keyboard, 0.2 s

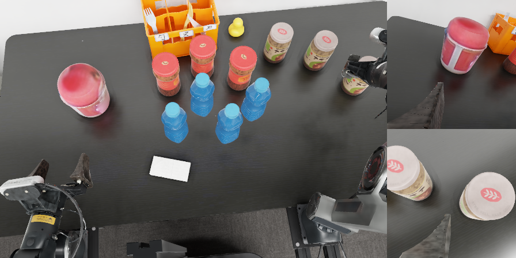R 422 762 414, 19 85 49, 93 0 -36, 91. L -304 753 189, 4 32 95, 96 -28 5, 100. Camera 895, -1 94 34, 100 1 0

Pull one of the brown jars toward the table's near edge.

R> d7 f32 w18 x1
